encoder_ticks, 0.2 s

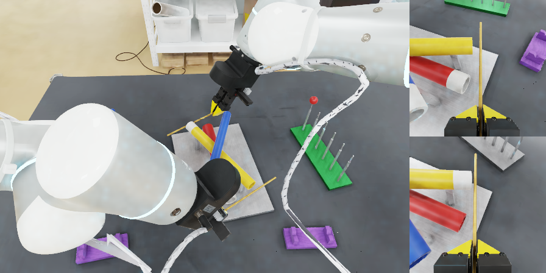R joints 17 -66 2 68 -17 29 -92, 730 -15 67, -14 47 -87, 83 54 15, 3. L joints -11 -44 6 115 65 69 -8, 441 -6 64, 26 -39 -88, -84 -55 0, 4. Camera 183 23 592, 66 -1 -75, -2 -100 -1
2241,1296,2074,2824,1850,2379,1002,3,1923,1543,2111,3359,2790,2831,1961,4

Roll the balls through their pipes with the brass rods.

2248,1297,2079,2804,1853,2357,1006,0,1923,1543,2111,3359,2790,2831,1961,0
